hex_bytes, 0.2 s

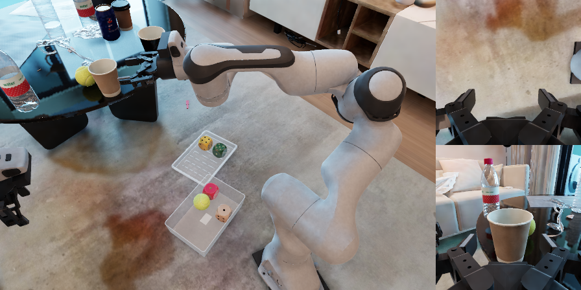R -272 479 690, -99 15 1, 1 1 100, 85. L -511 667 351, 1 100 -1, 38 -1 -92, 85. Camera 973, 0 76 65, 100 0 0

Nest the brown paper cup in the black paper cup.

7D88048F5800800800005800800800800800800003
